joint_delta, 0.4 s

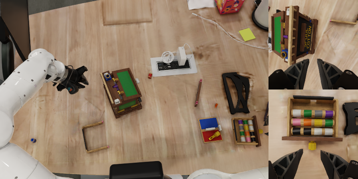R joints -133 12 90 -58 25 -35 58, 260 -622 70, 1 17 -98, 100 -9 0, 36. L joints 134 55 -109 -87 -17 -44 -27, 477 198 219, 10 -38 -92, -39 84 -39, 17. Camera 16 -1 1169, 40 -2 -91, -7 -100 -1

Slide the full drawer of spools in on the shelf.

R499500501501500500499501 L488451601539105593323499
